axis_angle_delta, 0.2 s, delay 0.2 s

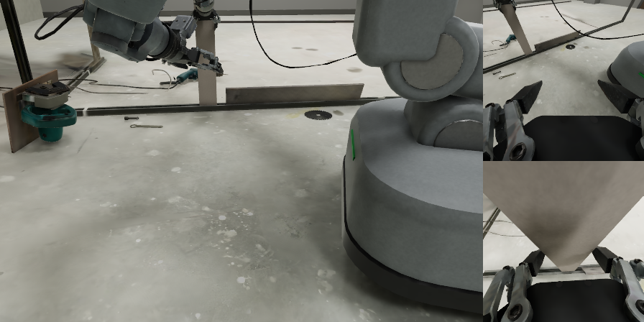R 639 -749 364, 25 -71 -66, -94 -33 0, 83. L 402 -31 369, -23 -83 -50, -97 26 0, 101. Camera 124 785 576, 20 -86 -47, -97 -22 0

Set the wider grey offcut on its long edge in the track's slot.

right position: -1.2 3.5 -0.5; rotation: -0.93 -0.36 -0.02 5.4; gripper: 6.2
left position: 0.0 0.0 0.0; gripper: 10.1
